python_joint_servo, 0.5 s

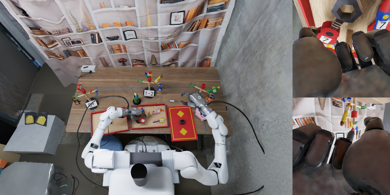R joints -82 -43 32 -112 -8 36 21, 462 -279 327, 39 65 -65, -86 1 -51, 31, tips -38 -144 234, -36 -183 233, -9 -140 134, 11 -142 126, 27 -153 114. L joints 50 35 18 -99 29 -36 -48, 385 33 76, -36 -31 -88, 77 -64 -8, 43, tips -43 144 229, -43 197 230, -13 148 138, 9 151 137, 24 157 120. Camera -110 -33 1416, 47 2 -88, 0 -100 -2
right.servo_j([-1.434, -0.753, 0.556, -1.947, -0.135, 0.627, 0.373])
right.gripper.move(0.031)
right.move_thumb(-0.038, -0.144, 0.234)
right.move_index(-0.036, -0.183, 0.233)
right.move_middle(-0.009, -0.140, 0.134)
right.move_ring(0.011, -0.142, 0.126)
right.move_little(0.027, -0.153, 0.114)
left.servo_j([0.871, 0.603, 0.316, -1.731, 0.505, -0.631, -0.841])
left.gripper.move(0.043)
left.move_thumb(-0.043, 0.144, 0.229)
left.move_index(-0.043, 0.197, 0.230)
left.move_middle(-0.013, 0.148, 0.138)
left.move_ring(0.009, 0.151, 0.137)
left.move_little(0.024, 0.157, 0.120)

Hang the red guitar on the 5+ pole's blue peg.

right.gripper.move(0.033)
right.move_index(-0.036, -0.182, 0.233)
left.servo_j([0.839, 0.767, 0.243, -1.925, 0.783, -0.724, -0.838])
left.gripper.move(0.000)
